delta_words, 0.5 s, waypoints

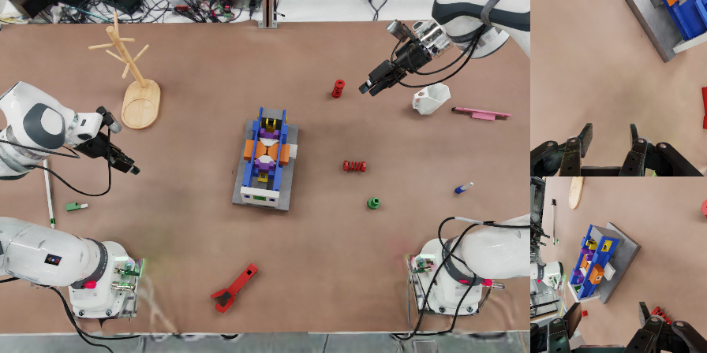R 291 766 538, -64 72 -26, 62 69 37, 70. L -405 886 354, 46 87 -14, 60 -42 -68, 48. Camera 1039, 0 94 34, 100 0 0

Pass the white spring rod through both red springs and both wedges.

R right 0 open 1 L left 199 away 4 tipnear 15 ccw 32 tipleft 19 close 1
